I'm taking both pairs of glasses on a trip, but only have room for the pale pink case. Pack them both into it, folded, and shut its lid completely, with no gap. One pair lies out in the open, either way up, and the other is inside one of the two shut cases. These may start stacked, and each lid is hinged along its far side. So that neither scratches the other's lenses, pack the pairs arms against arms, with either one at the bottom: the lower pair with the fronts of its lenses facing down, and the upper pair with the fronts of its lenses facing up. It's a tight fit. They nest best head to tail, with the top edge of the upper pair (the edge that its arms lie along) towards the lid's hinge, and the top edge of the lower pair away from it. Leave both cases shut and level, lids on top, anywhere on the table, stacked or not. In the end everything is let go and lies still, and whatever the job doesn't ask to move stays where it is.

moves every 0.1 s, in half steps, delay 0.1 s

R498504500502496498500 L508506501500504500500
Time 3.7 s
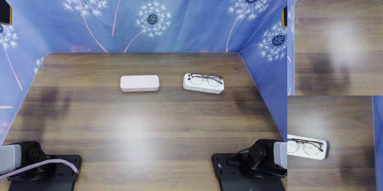C561 R593549327497591541600503502094 L418544326500589546600498503094

R494508501502492498500 L514510501502508498500
R492516501507484495500 L528520505504516496500
R488518501511476491500 L542524506509524495500
R480526496513464487494 L560530504513536491500
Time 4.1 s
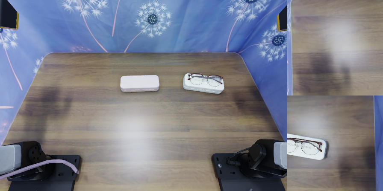C561 R593552328497591541600502505094 L419548327502589545600498500094

R474530495516456486494 L572536503515542490500
R474518497513462491500 L558522500511534491500
R472520497513460491486 L560524500511536491500
R472526501515456490486 L566530505515540490500
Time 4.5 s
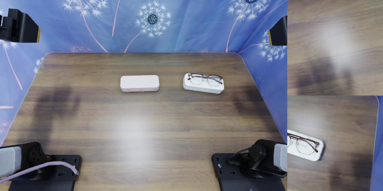C561 R591558327496589545598495520085 L428555328513587548598495484094

R474522499513462491494 L558524500513534491500
R472522499513460489487 L564526499511538489500
R470526501515456488487 L570528503515542490500
R470520497513460491494 L560524500511536489500
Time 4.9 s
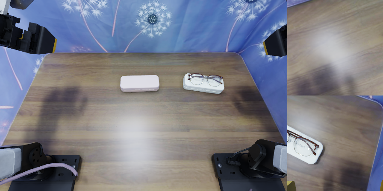C561 R588563327493587549593488535066 L436562328524584549594493467094

R470524497513458489487 L562528498511538489500
R470526503517454490487 L568530503515542488500
R472522499513462491494 L561524498511536489500
R472524499513460491487 L563526496511538489495
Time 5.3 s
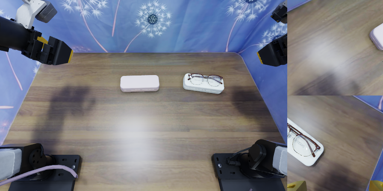C561 R585569327489585551585481550050 L445569329535581547587491451094

R474524501517456490487 L570530503513542487495
R474520499515462492494 L561528498509536489500
R474522497515460490487 L563536496507538489500
R472526501517456488487 L568538503509542489500
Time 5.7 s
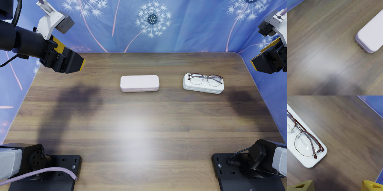C561 R582575327484583553574475562034 L453575329546577545577491437089

R476520499513462491494 L558532500507536489500
R474524497513460491489 L561538496507538489500
R474526501517456490489 L568538499511542487500
R476522498515462492494 L559532496507538489500
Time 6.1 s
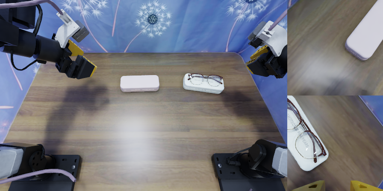C561 R580580326479582554561467573017 L461581330556573540565492424089

R474522497515460490500 L561538492505540488500
R472524501519456490500 L567536497509542487500
R476520499515462492500 L559530494507538489500
R470526499513460491500 L559536492507540489500
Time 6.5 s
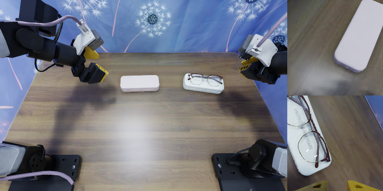C561 R577586325474580554545460580014 L470589330564570531550492414089

R467528505513460493500 L563532496511540487500
R470530501509464495500 L557530496509536487500
R470528503504470498500 L551528491505534488500
R469520509504476500500 L545520493507530489500
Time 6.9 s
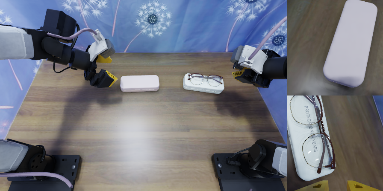C561 R574591325470579553531456584014 L477595330571567522535494406089

R469518509500480502500 L545516495507528489500
R471516507498484504500 L538506498507526489500
R475512507500486504500 L534500500507522489500
R481504506502488504500 L531494507509520489500
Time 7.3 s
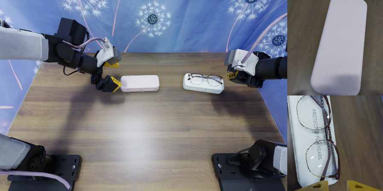C561 R572595326467581549525457587014 L482601328574566514524493403089

R484498502504490504500 L531486511511518489500
R484494502504492504500 L531486511511516489500
R486494503504492504500 L531486513511516489500
R486494503504492504500 L531486511509516489500
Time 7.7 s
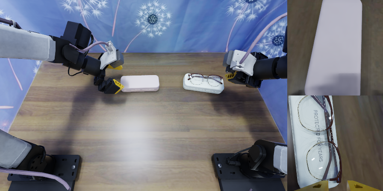C561 R571596327466581548524458588014 L484604328575565511518495402089

R486494503504492504500 L527482511509512489500
R488494503504494502500 L523478512509510489500
R492496503 L519476510507508491500
R496496502 L517478510505508490500
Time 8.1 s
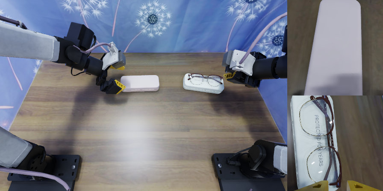C561 R570595327464580548522457588014 L485604328576564509515496401089

L517478510505506490500
L515478510505506492500
L514482505505506494500
L508488505502504496500
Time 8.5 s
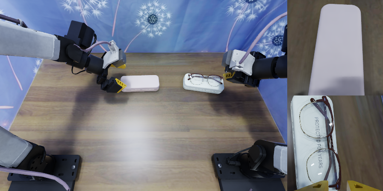C561 R569595327463580548521457588014 L486603329578562509514497401089

L504496498
hold
hold
hold
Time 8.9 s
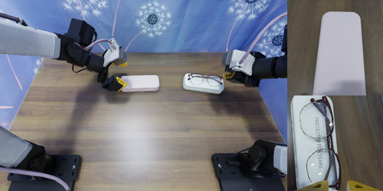C561 R569595327463580548521457588014 L487601329579561508512498401089

hold
hold
hold
R493508505500498500500 L504510502500500500495
R487516509500494500500 L510518503500502500495
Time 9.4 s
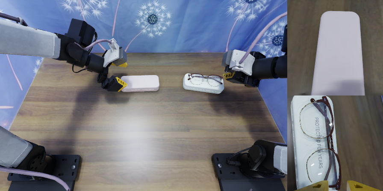C561 R569595327463580548521457588014 L487602329579561508512497401088

R472540515496488500500 L520534502500504500494
R460562518492482499500 L528542505
R460574516488484499500 L524542502500504500495
R467574511486486499500 L516542500
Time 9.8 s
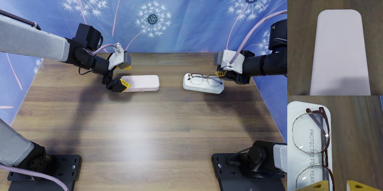C561 R564599331460579547514455588014 L491607329579560506509498400081

R482552502490492499500 L508536501
R494532495492498499500 L506532501496498502500
R501516494 L502524498
R501516492 L498516498
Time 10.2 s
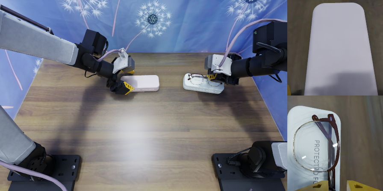C561 R561605333458580542510458590014 L493612329579561504507497400079

R501516492 L498506502
R503516492 L498504502
R503514492 L498504502500498502495
R502510496 L498504502500498502495
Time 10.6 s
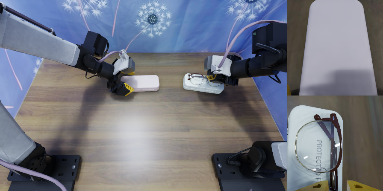C561 R561606333457581541510459591014 L493613329579561503507496400077

R502504498 L498504502500498502493
L498504502500498502493
L498504500500498502493
L498504500500498502493
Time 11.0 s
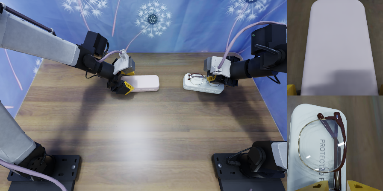C561 R561607332458581540510460591014 L493613329579561504507496400067

L498504500500500500493
L496504500500500500493
L496498500502500500495
L496492500502500500495
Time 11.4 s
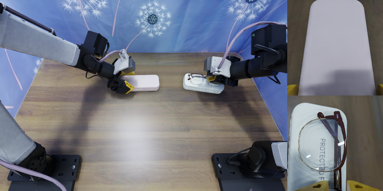C561 R561607332458581540510460591014 L493613329579561504508496400063

L498484500504500500506
L498476500
L498476500
L498476500
L497470510504498498500
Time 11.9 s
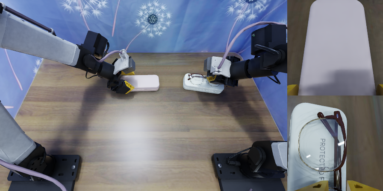C561 R561607332458581540510460591014 L493613329579561504508496400063

L498462518502498496500
L505452533499498494500
L512440543497500492500
L512444541495500489500
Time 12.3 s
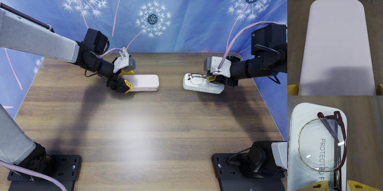C561 R561607332458581540510460591014 L493610330578563502508493401063

L509460531491500489500
L502478516485500490500
L501486512481502490500
L501484512479502490500
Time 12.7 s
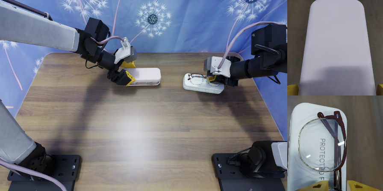C561 R561607332458581540510460591014 L494606334578563499509488401063

L503482514477500488500
L502480516477500488500
L502478516475500487500
L504476519475500485500
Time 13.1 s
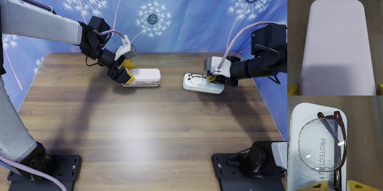C561 R561607332458581540510460591014 L494606335577563491509474404063

L504476519477500486500
L504476519478500484500
L504476519478500484500
L504478521478500484500
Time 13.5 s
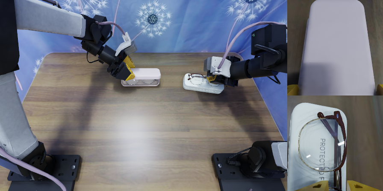C561 R561607332458581540510460591014 L494605337577561482510460409063

L502478520478500484500
L502480520480500484500
L502480520480500482500
L504480521480500482500
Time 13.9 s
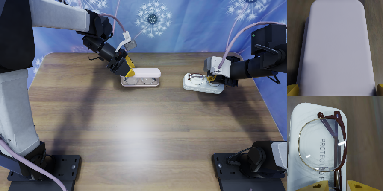C561 R561607332458581540510460591014 L494604338578557473510446416063

L504482523480498482500
L502484520480498484500
L500486518480496484500
L499492512482496484500
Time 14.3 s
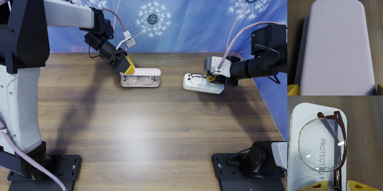C561 R561607332458581540510460591014 L494604340578552464509434425063

L499498508483496486500
L498500504485494486500
L497500506489494489500
L496500504487494491500
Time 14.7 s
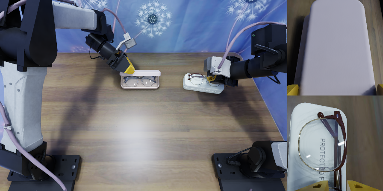C561 R561607332458581540510460591014 L494605339578547460508428431063

L496504502485494490500
L496504504487494491500
L497502508491494491500
L499498512495496491500
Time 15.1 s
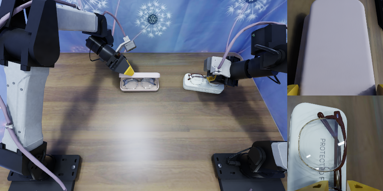C561 R561607332458581540510460591014 L493606338579544457508423437063

L499494514499494490500
L499494514499494490500
L499494512499494490500
L499494514499494490500
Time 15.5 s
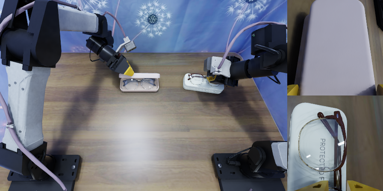C561 R561607332458581540510460591014 L493606338579543456508422438063

L499494512499494492500
L501496508501496494500
L502494504
L502496502
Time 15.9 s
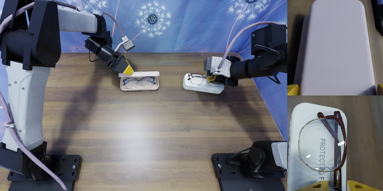C561 R561607332458581540510460591014 L492606339581541457507421439063

hold
hold
hold
hold
R500506504 L500500500500500500529
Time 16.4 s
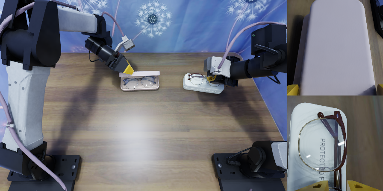C561 R561607332458581540510460591014 L493606339581540458507421439063

R497514508 L500500500500500500529
R497520510498498500500 L500500500500500500515
R495530508
R495530508 L500500498504502502500
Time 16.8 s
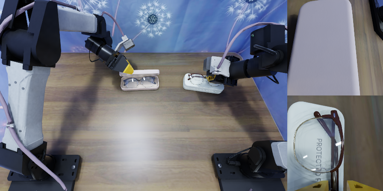C561 R561608333458581541510459591014 L493605339582539458506421439091

R493528507496498500500 L504498496508504503500
R494524501 L505492494517504506500
R494518499 L503486492523506508500
R498514500 L502474484529506513500
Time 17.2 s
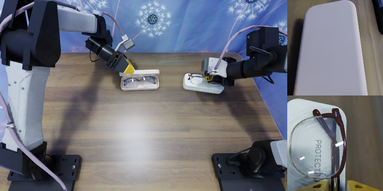C561 R560611334457581540509460591014 L493606340582541460506425434091

R498514500 L500464482537506516500
R498514500498498498495 L502462480538506518500
R500512500498500498495 L504464476538506518500
R504508500498500498495 L502472476538506520500
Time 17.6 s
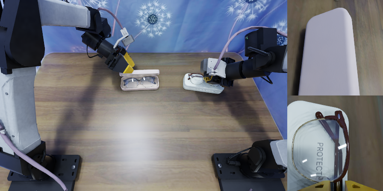C561 R560611334457581539509461592009 L493601340581551470506443418091

R504508498498500498495 L501476476538504522500
R504508498498500498495 L501480474538504522496
R502508498 L501482470540502522500
R502496496500500498500 L500488460540500524493
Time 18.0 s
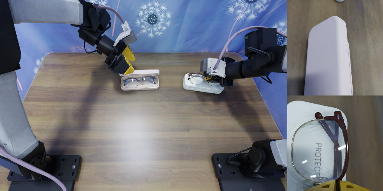C561 R560611335457581540509460591002 L494596338577561482506465407089

R500484496504500498500 L499494452539498526493
R498466496510500499500 L500502444539496528493
R496448498514498497506 L500508442539494530493
R496452498514498499500 L496512439539492532493
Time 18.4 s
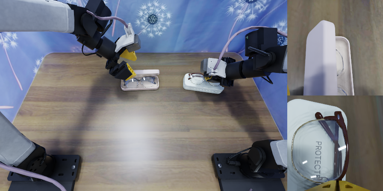C561 R560611334458581540509459591001 L497594331572569497505490401079

R492460503512498501500 L494512441539490532493
R492472503508498503500 L491516447541490530493
R492476501508496503500 L491518453543488531493
R492474501508496505500 L490532461543488531493
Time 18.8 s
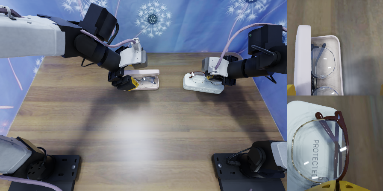C561 R560608334460581543508457590001 L499594320565575514504515401068

R492474501508496505500 L491542469543490531493
R492478501506498505500 L484538482532488525493
R492484501504498504500 L481538490526490523493
R492490501 L484532498524492519493
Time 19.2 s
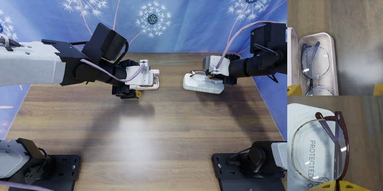C561 R560606334459580545508455589001 L501600314557577528501534406057

R494494501 L488530495524494517493
R496494502 L489530493520496516493
R498496502 L487530491516496516493
R500496502 L487530493514496516493
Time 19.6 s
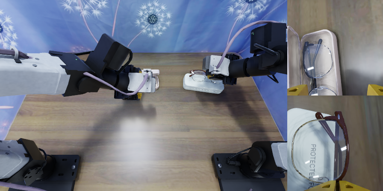C561 R559606334458579544508455589001 L502603314554576536499544410047

R500498502 L487534491515496514493
R502498502 L487536491514496516493
R500498502 L485538488510496515493
L483534492507496515493
